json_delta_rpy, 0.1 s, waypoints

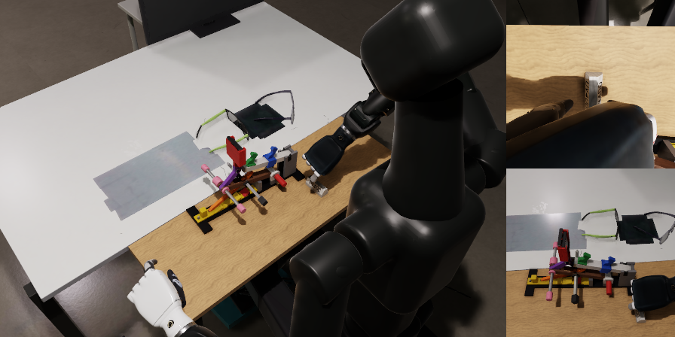R 346 -117 45, 0 -4 -100, -9 100 -4, 43, tips -31 78 171, -33 140 178, -33 99 117, -52 101 114, -69 103 109. L 277 397 162, 78 -40 -49, 63 45 64, 29, tips -7 86 173, -7 136 185, 6 98 122, 25 101 123, 44 103 122. Camera -267 552 1054, 55 -39 -74, -58 -81 0

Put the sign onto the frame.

{"right": {"position": {"x": -1.7, "y": 0.9, "z": -15.0}, "rotation": {"roll": 0.7, "pitch": 0.8, "yaw": -0.4}, "grip": 0.41, "thumb": {"thumb_x": 0.0, "thumb_y": -0.9, "thumb_z": 0.1}, "index": {"index_x": 0.0, "index_y": 0.9, "index_z": 0.1}, "middle": {"middle_x": 0.0, "middle_y": 0.0, "middle_z": -0.1}}, "left": {"position": {"x": 0.0, "y": 0.1, "z": 0.5}, "rotation": {"roll": -0.5, "pitch": -0.3, "yaw": -0.8}, "grip": 0.34, "thumb": {"thumb_x": 0.0, "thumb_y": 1.4, "thumb_z": -0.3}, "index": {"index_x": 0.0, "index_y": -1.4, "index_z": -0.4}}}
